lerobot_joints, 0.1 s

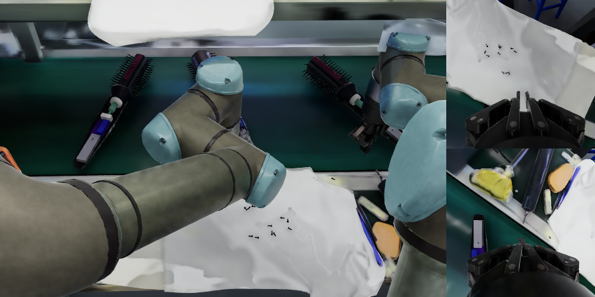R joints 76 -61 94 -124 -90 -48, 648 -329 51, 0 0 -100, -56 83 0, 0. L joints 49 -63 97 -125 -90 -62, 554 6 52, 0 0 -100, -37 93 0, 14. Camera -11 23 880, 62 -3 -78, -3 -100 1
{"right_j1.pos": 76.1, "right_j2.pos": -60.8, "right_j3.pos": 93.9, "right_j4.pos": -123.9, "right_j5.pos": -90.2, "right_j6.pos": -47.7, "right_grip.pos": 0, "left_j1.pos": 49.4, "left_j2.pos": -63.0, "left_j3.pos": 97.4, "left_j4.pos": -125.1, "left_j5.pos": -90.3, "left_j6.pos": -61.7, "left_grip.pos": 16}

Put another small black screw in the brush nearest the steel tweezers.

{"right_j1.pos": 76.8, "right_j2.pos": -61.3, "right_j3.pos": 94.9, "right_j4.pos": -124.4, "right_j5.pos": -90.2, "right_j6.pos": -50.5, "right_grip.pos": 17, "left_j1.pos": 49.4, "left_j2.pos": -63.0, "left_j3.pos": 97.4, "left_j4.pos": -125.1, "left_j5.pos": -90.3, "left_j6.pos": -61.7, "left_grip.pos": 17}
